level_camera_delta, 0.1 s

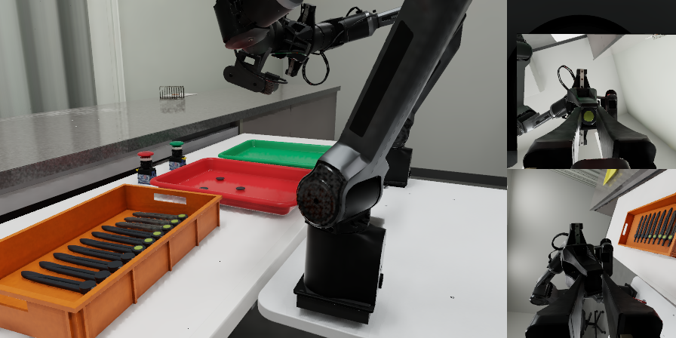R 56 -25 810, -54 12 -83, -21 94 28, 20. L 48 -22 790, 32 17 93, -89 -30 36, 20. Camera 293, 0 27 96, 100 0 0

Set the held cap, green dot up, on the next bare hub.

R500500500500500500514 L500500500500500500495
